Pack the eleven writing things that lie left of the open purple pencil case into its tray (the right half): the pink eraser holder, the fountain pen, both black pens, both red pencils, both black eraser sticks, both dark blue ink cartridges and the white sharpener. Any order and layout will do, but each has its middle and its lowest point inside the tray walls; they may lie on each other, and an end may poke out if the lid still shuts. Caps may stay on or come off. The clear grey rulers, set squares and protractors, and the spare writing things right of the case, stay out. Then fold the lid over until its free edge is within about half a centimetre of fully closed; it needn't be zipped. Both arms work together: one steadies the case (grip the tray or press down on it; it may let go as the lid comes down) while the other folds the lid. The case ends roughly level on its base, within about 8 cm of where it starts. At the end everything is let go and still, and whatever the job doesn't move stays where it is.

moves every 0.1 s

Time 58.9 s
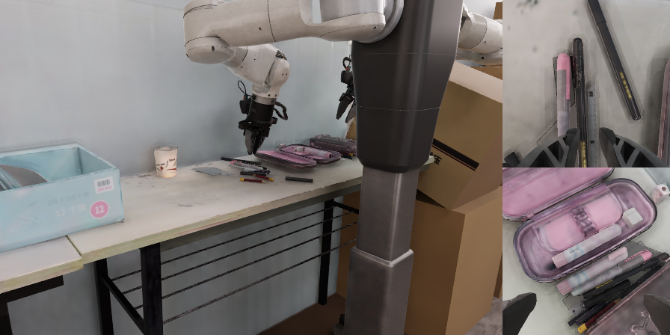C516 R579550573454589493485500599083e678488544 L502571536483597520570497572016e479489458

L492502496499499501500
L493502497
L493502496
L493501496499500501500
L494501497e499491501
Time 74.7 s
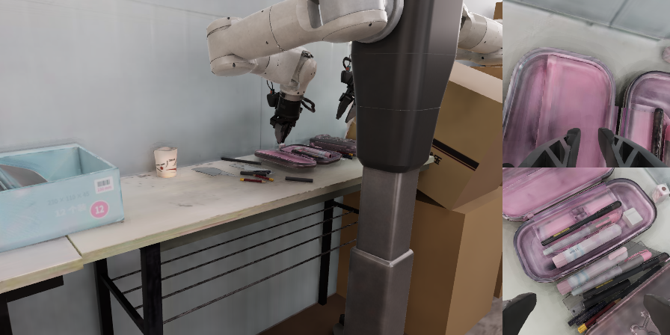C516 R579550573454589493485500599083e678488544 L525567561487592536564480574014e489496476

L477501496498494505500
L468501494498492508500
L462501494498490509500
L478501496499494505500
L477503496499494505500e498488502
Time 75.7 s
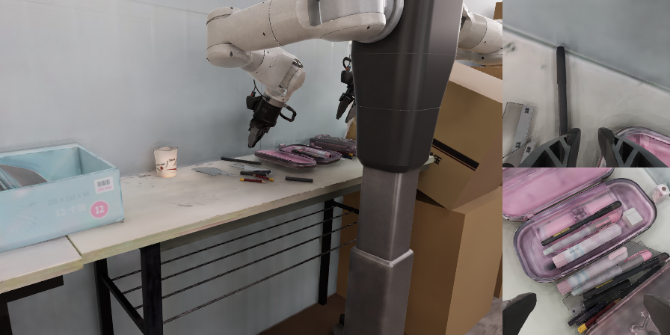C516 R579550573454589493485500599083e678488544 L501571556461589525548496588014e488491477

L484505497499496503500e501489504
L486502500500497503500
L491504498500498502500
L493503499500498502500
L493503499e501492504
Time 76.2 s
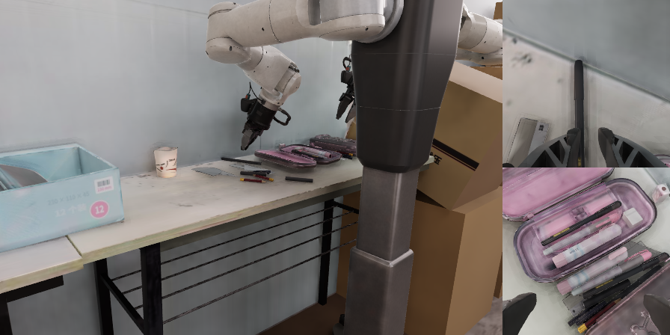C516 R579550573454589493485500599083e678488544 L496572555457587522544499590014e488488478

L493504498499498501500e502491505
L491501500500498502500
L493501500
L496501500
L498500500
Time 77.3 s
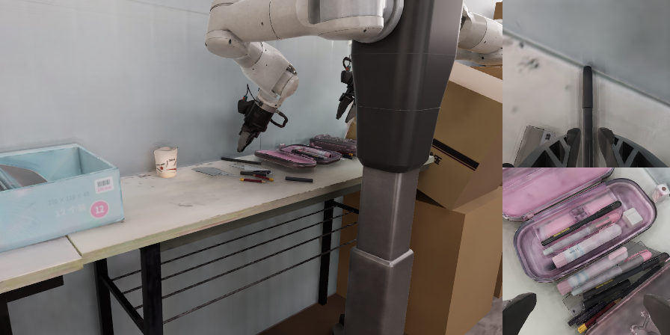C516 R579550573454589493485500599083e678488544 L493574555455587521542499591014e489486479

L499518500
L499521498
L500517499
L499512500
L499508500
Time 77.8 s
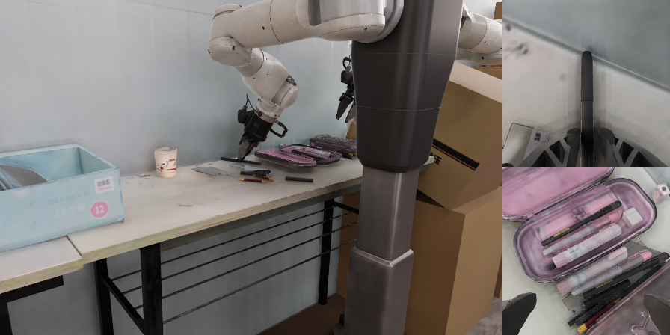C516 R579550573454589493485500599083e678488544 L493581555455587521542499591014e490489480

L499504499500500501491
L500502499500500501491
hold
L501502499
L500502499
L500496499
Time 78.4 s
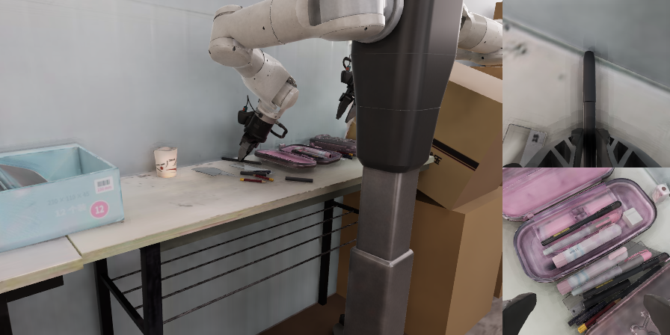C516 R579550573454589493485500599083e678488544 L493582555454586522542500591009e490489480

L500490499
L500477500
L500468500
L500479501
L500494500e500492501
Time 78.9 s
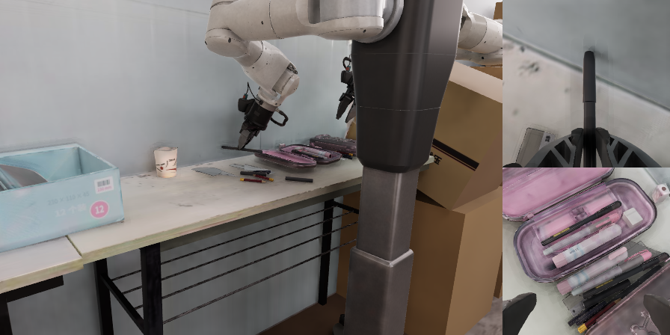C516 R579550573454589493485500599083e678488544 L493572555454586521542500591009e489484479

Le501496502
hold
hold
hold
L511495503501503499500
L522491505501505499500
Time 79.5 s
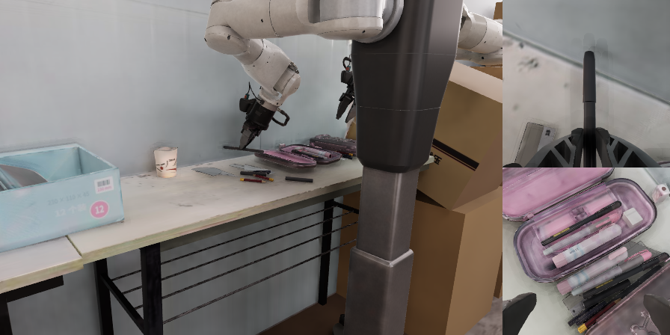C516 R579550573454589493485500599083e678488544 L495571555456587523544499590009e489483480

L530489507502507498500
L533490506503508498500
L533490507503508498500
L535493508503509498500
L535495508503509498500
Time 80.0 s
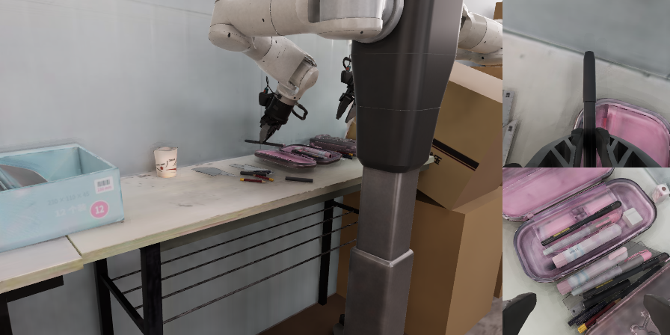C516 R579550573454589493485500599083e678488544 L512567559462587533557494582009e491481483

L535497507502509498500
L535498507503509497500
L536500506503509497500
L535501506502509498500e509500510
L536501507503509498500e510501510
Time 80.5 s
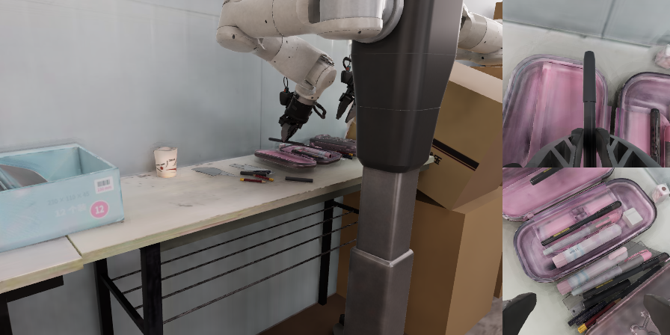C516 R579550573454589493485500599083e678488544 L531566562472586542569487571009e495482487

L534502506503509498500
L532503505502509497500
L526512504501506498500
L521519505501504499500
L512525503
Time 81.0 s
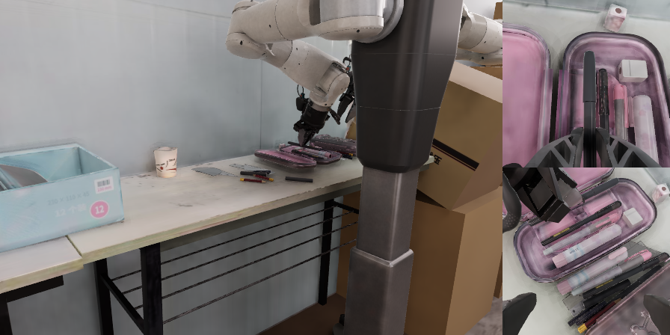C516 R579550573454589493485500599083e678488544 L545572565480585548577483562009e500486491

L504525503
L501520502
L501513501e503515499
L500507501500499500507e501511498
L500505499499499500507
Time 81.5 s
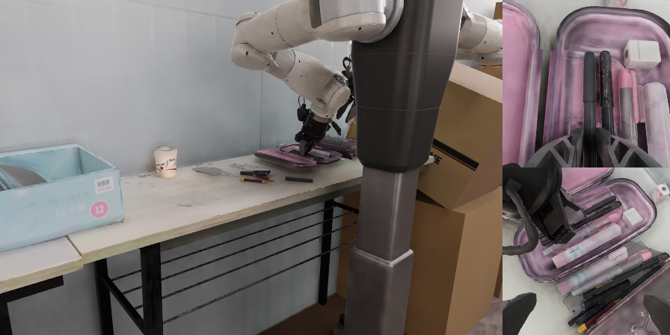C516 R579550573454589493485500599083e678488544 L546579566480585548577483562012e502491492

L499499500500500500505
L500496499
L496473497
L493451496
L496465499
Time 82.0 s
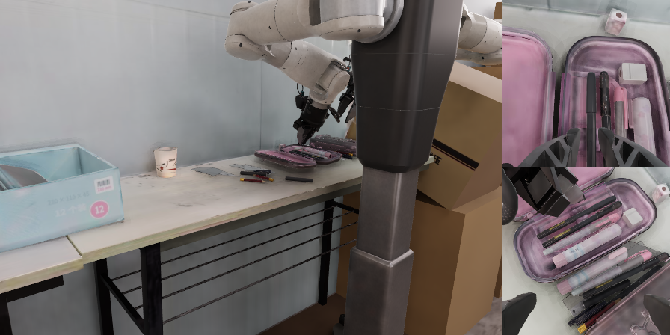C516 R579550573454589493485500599083e678488544 L544568565480585548576483562015e499486490

L500490499e497500497
L500501498e499506498
hold
hold
hold
L491500487498496499500
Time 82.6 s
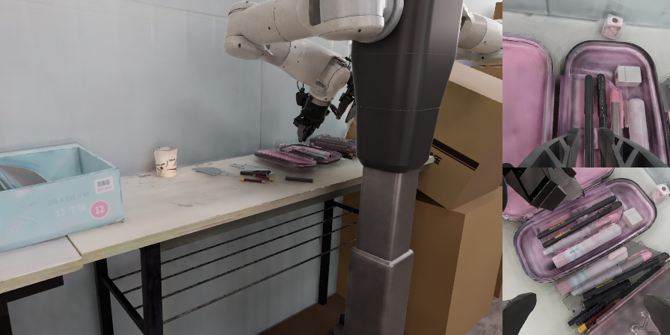C516 R579550573454589493485500599083e678488544 L543566564480586548576483563015e498486489

L483501475496493499500
L486501476497494499500
L486500476497494499500
L482501471496493498500
L480501470496492498500
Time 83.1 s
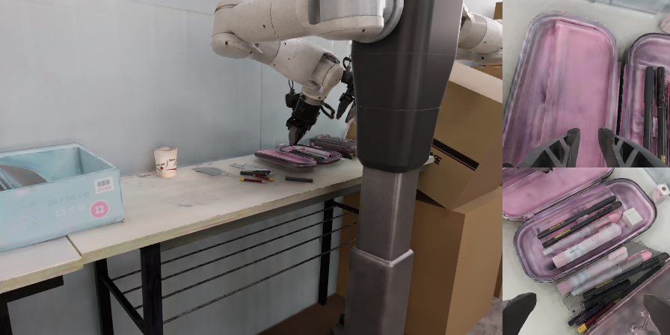C516 R579550573454589493485500599083e678488544 L534567550477589539567485573015e491485481

L489500482498496499500
L490500482498496499500
L484501474497493499500e489488486
L480501469496492499500e488486483
L489499484498496499500
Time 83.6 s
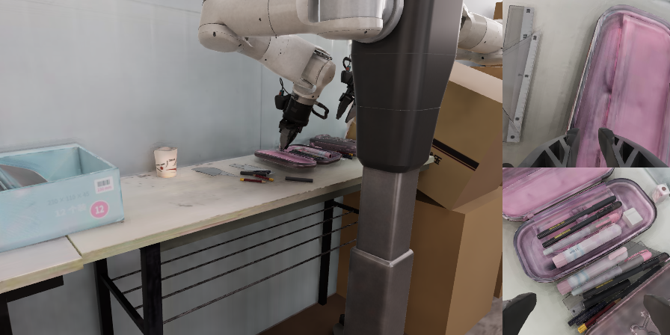C516 R579550573454589493485500599083e678488544 L527567538475591532558488581015e485482474

L489500482497496499500
L484501474496493499500
L480501470496492499500
L489501482498496499500e494488489
L489501482498495499500e495487488
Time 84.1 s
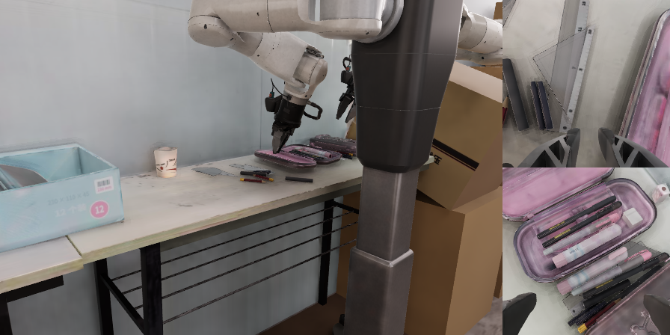C516 R579550573454589493485500599083e678488544 L520568527474594524549491587015e481479465

L483501475497493499500
L480503469496492498500
L481504469496492498500
L482505470496493499500
L485505474496494499500
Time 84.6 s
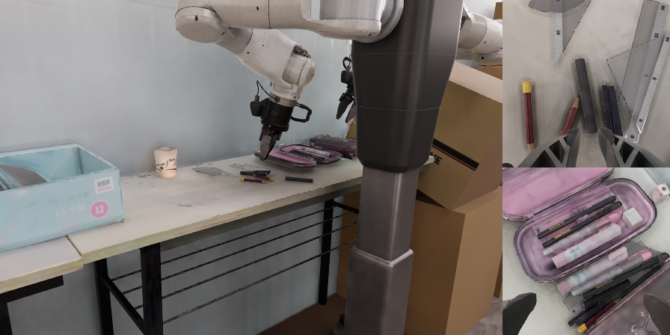C516 R579550573454589493485500599083e678488544 L510570512474595514537496593015e477478453

L489504482497495499500
L491504485498496499500
L492505486498497499500
L493505488498497499500
L495504491
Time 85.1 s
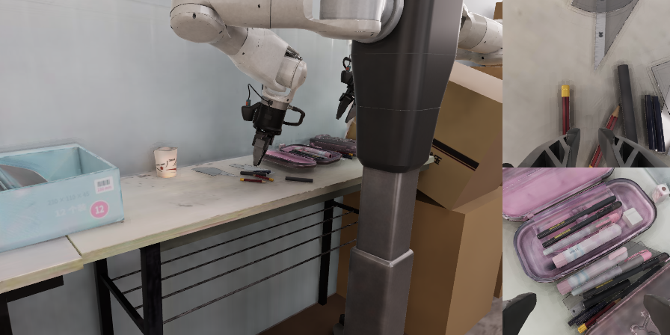C516 R579550573454589493485500599083e678488544 L506572505474596509530499595015e476478446

L496503492499498499500
L497503493
L497503493499499500500
L497503493
L497503493499498500500
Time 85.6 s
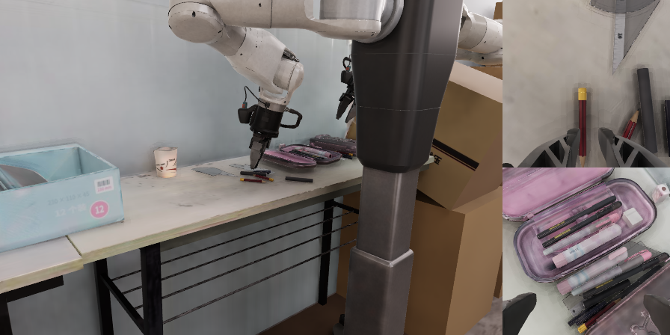C516 R579550573454589493485500599083e678488544 L504573502475596507528500596015e475478443

L498502496
L499501498
L500501498
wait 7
L500509499
L500518498500501499500
L499519499
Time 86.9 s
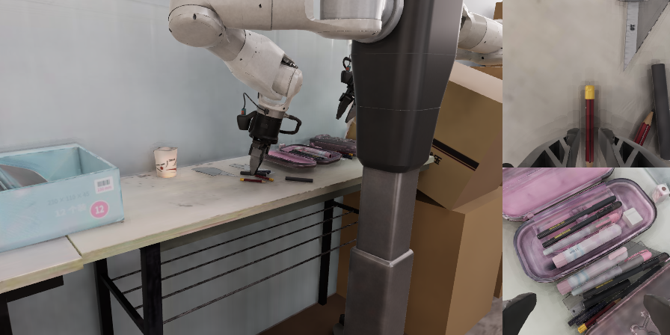C516 R579550573454589493485500599083e678488544 L504578501475597507527500596015e475480443

L499515500
L499510501
L499507501
L499504502500500500491
L500501502500500500491
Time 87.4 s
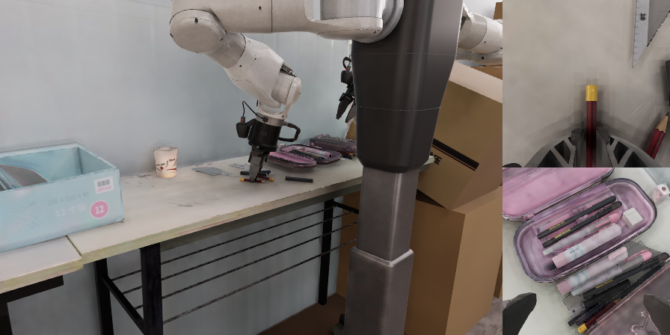C516 R579550573454589493485500599083e678488544 L503583500476597506527501596008e476482444

L500500502
hold
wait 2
L500494502501500500505
L500488502
L499476501
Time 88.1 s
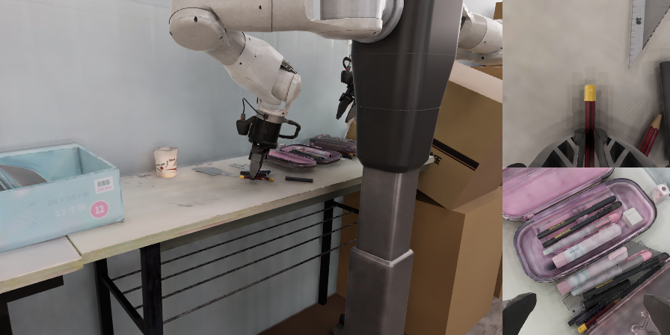C516 R579550573454589493485500599083e678488544 L503579500476597506527500596006e476481443

L499468501
L500478502
L500493502
hold
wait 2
L508495510501503500500
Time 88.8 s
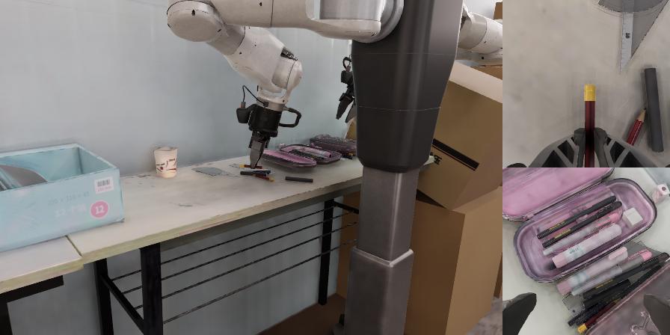C516 R579550573454589493485500599083e678488544 L504573501476597507528500596006e475478442

L516491520502506499500
L520489526503508499500
L520490527503508499500
L521491528503508498500
L513495518502505499500
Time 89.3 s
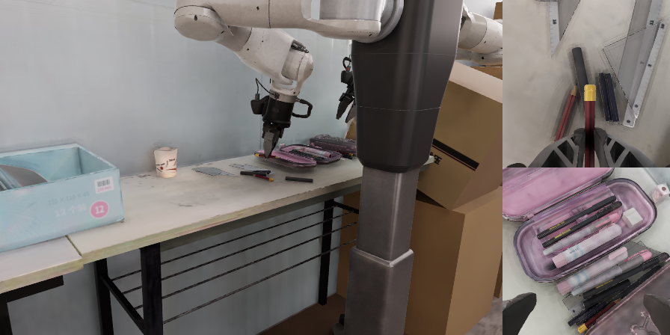C516 R579550573454589493485500599083e678488544 L514568514480597514540495591006e477477453

L514497518502505499500
L520497524503507498500
L523497528504509497500e506511519
L514499517502505498500e503510510
L514500517502505499500
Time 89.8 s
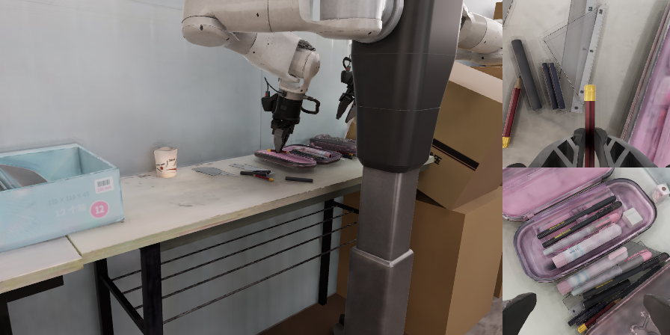C516 R579550573454589493485500599083e678488544 L523567524485597521550490586006e479480461

L520499525503507499500
L524499529503508498500
L514500518502505498500
L514500518502505498500e505510510
L520500524503507498500
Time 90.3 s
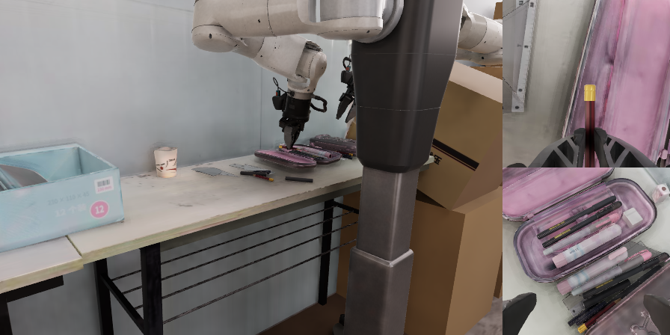C516 R579550573454589493485500599083e678488544 L532567536491596526560484578006e483483469

L523500528504508498500
L513500519502505499500
L514500518502505499500
L520500524503507498500
L523500529504508498500e513513516
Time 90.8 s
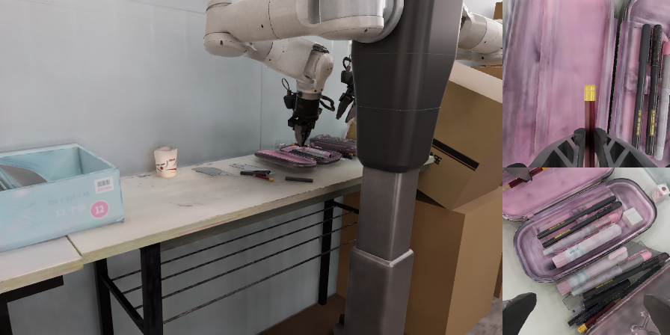C516 R579550573454589493485500599083e678488544 L542567548497595532569479569006e488485478

L513500519502505499500e508512509
L514504516501505498500
L519507523503507498500
L517506520503506499500
L510515511
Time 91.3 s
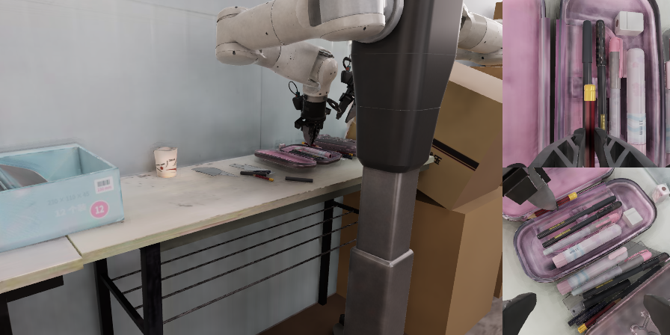C516 R579550573454589493485500599083e678488544 L551569558503593536575474561006e493490484

L508525508
L506523504e509519504
L503515503e506515501
L502508502500499499514
L501503501500500500507
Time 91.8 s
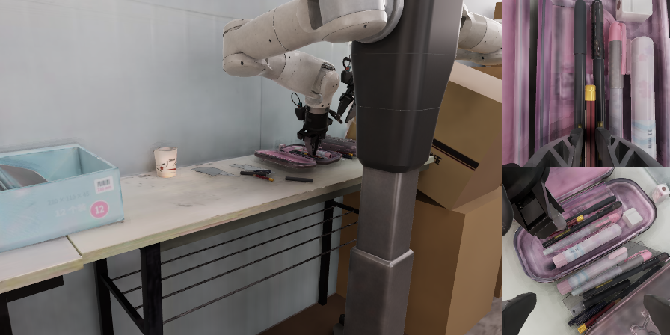C516 R579550573454589493485500599083e678488544 L553577560503593536575474561013e496496485

L499499500
L499497499
L495477496
L491459493
L494470498
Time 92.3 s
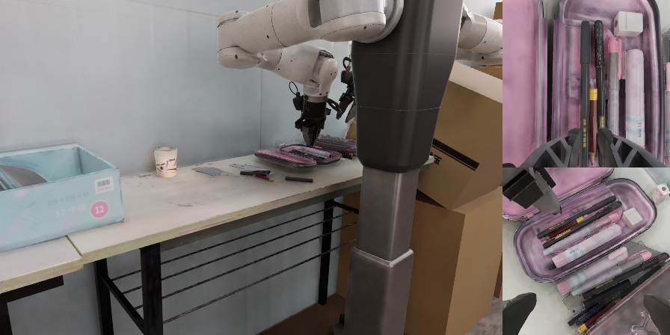C516 R579550573454589493485500599083e678488544 L550568558503593536575475561013e494492484

L499492499e497501497
Le500505498
hold
hold
hold
L491500488499499501500
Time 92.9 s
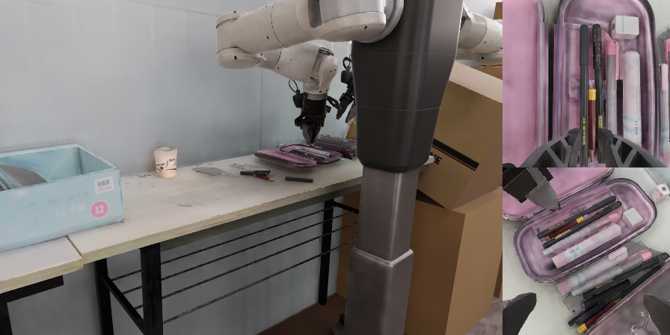C516 R579550573454589493485500599083e678488544 L550567557502593535575475561013e492492482

L481500477497498502500
L482500479498498502500
L483501479498498503500
L479501474497497503500
L477501473497497503500
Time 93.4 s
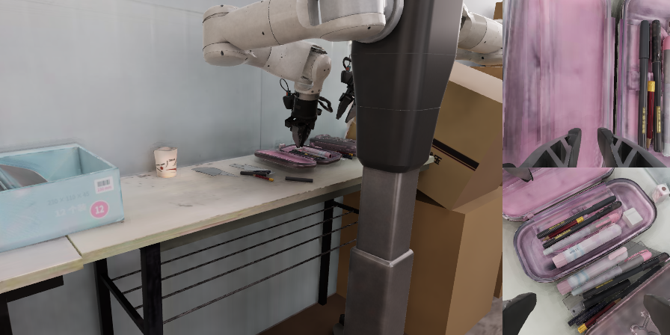C516 R579550573454589493485500599083e678488544 L539567544497595531573481566013e486490473

L478501473497498503500
L478501472498498503500
L478500473498497504500
L478501472497497504500
L478501473497498503500
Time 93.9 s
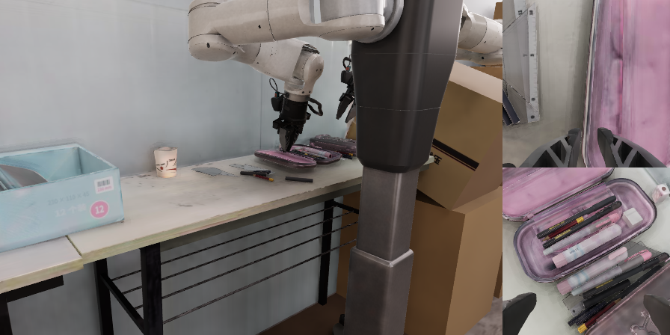C516 R579550573454589493485500599083e678488544 L527568530490596526571489570013e480487462

L477502472497498503500
L478504473497498503500
L479506474497498503500e494489481
L481505477498498503500e495488484
L487503484499498502500
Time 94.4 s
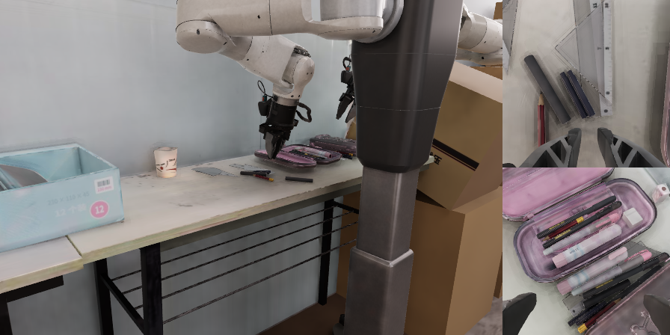C516 R579550573454589493485500599083e678488544 L516570517484597520568496573013e477483451

L490504488499499501500
L491505490499499501500
L492504490
L494503492499499501500
L495503494e499491500
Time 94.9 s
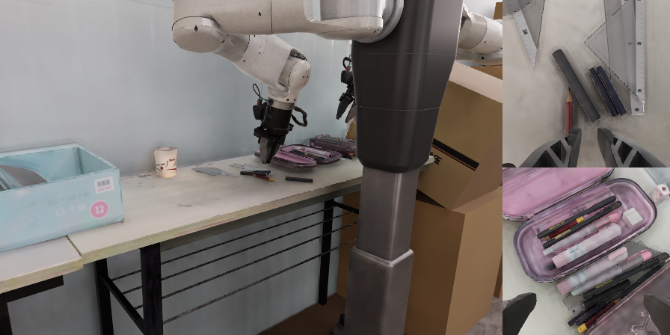C516 R579550573454589493485500599083e678488544 L513572512482597518567498574013e476483446

L495503495e499490500
L495502495500500501500
L495502495
L495502495499499501500
L497501497
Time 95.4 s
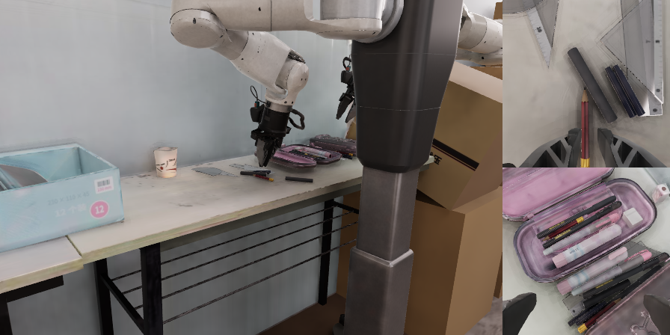C516 R579550573454589493485500599083e678488544 L510574509481597517567500575013e476481445

L498500499
hold
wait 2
L499509499
L499519498
L501520498
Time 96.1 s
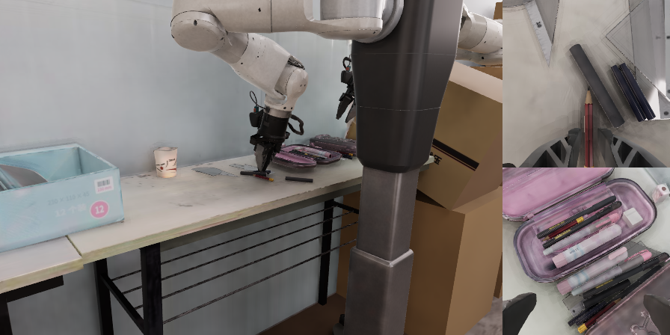C516 R579550573454589493485500599083e678488544 L510578509480597517566501575013e476482446

L500517499
L500512501
L501508500
L501504501501499500492
L501502500501499499492
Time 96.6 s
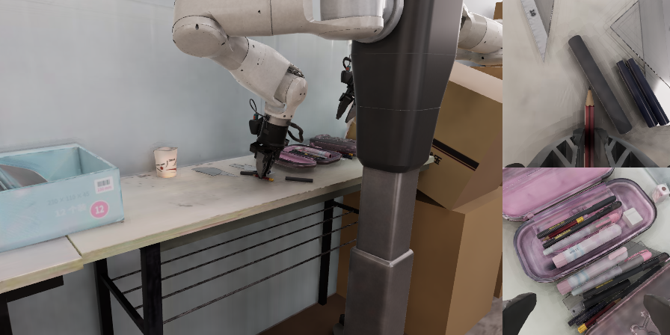C516 R579550573454589493485500599083e678488544 L510582509480597517566500575007e476484447

hold
hold
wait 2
L501495500500500500505
L501489500
L500476501
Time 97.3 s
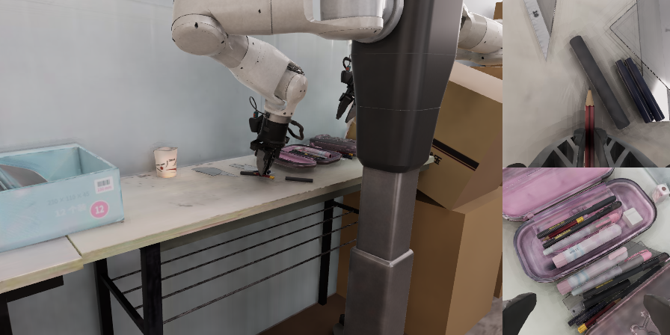C516 R579550573454589493485500599083e678488544 L510579508481597517565500576006e476483446

L500468501
L500479503
L500493502
hold
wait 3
L507495510500501499500
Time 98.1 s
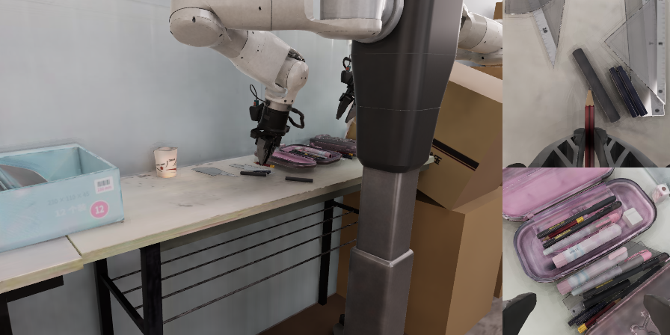C516 R579550573454589493485500599083e678488544 L511572509481597517566500575006e476480445

L515492519501502498500
L519490526503503498500
L520491526503502498500
L521492527503502498500
L522494527503502498500
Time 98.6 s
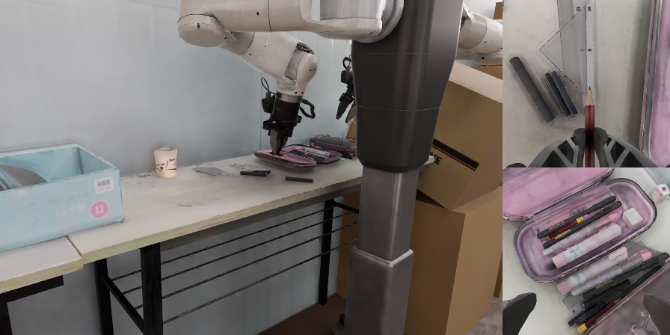C516 R579550573454589493485500599083e678488544 L521568522486596522569494572006e478480457

L523496527503502497500
L523497527502502497500
L523499529502502497500
L523500529503502497500
L523501528503502497500
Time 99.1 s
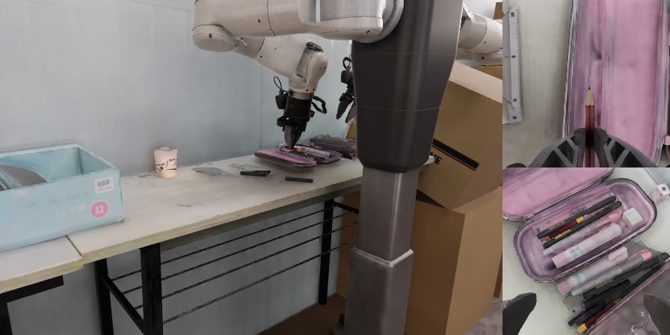C516 R579550573454589493485500599083e678488544 L533567536491596527572487568006e483483470

L523500528503502497500
L523500528503502497500
L523501528503502497500
L524501528502502497500
L523500528502502497500
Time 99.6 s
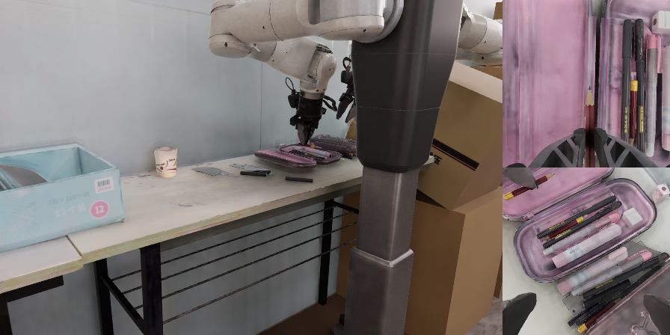C516 R579550573454589493485500599083e678488544 L545567551497595532574481564006e490486481

L523500529503502497500e516514517
L523504528503502497500e517517515
L523507527502502497500
L517505521502501497500
L511513514
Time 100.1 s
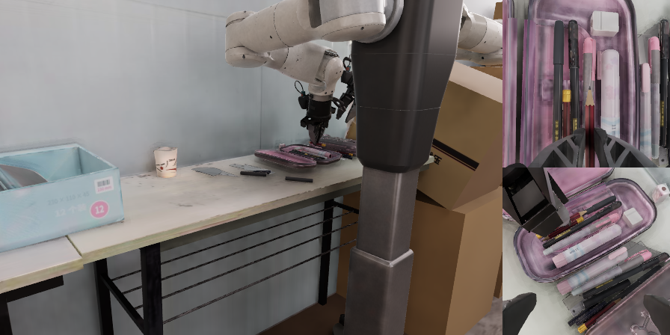C516 R579550573454589493485500599083e678488544 L556569563503593536575474561006e498492489

L509523510
L507522505
L504515504
L502508502500500500514
L501505500500500500507e502508499
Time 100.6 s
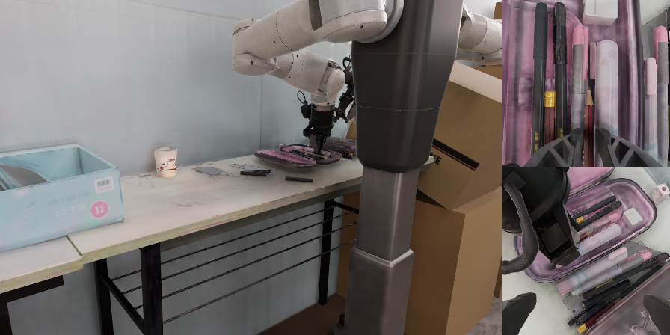C516 R579550573454589493485500599083e678488544 L558576565503593536575474561013e502495491

L501500500e500506498
L500497499
L495479497
L491463493
L495473497
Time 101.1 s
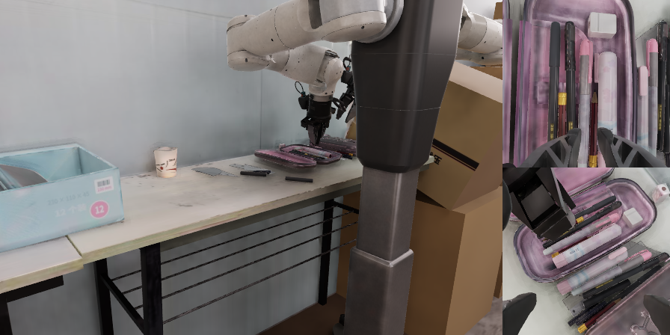C516 R579550573454589493485500599083e678488544 L556567564503593535575474561013e499493488

L501492499
hold
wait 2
L489501490499496501507
L477501480497492502507
L481501483498494502500
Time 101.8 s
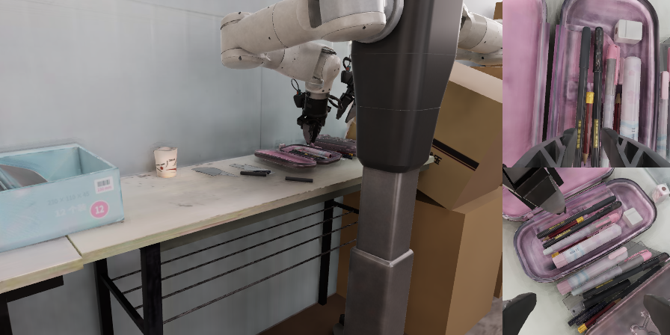C516 R579550573454589493485500599083e678488544 L550567559499594533571477567019e495492485

L482501484498494501500
L476501479497492502500
L475501479497491502500
L477501478497491502500
L474501477497491502500
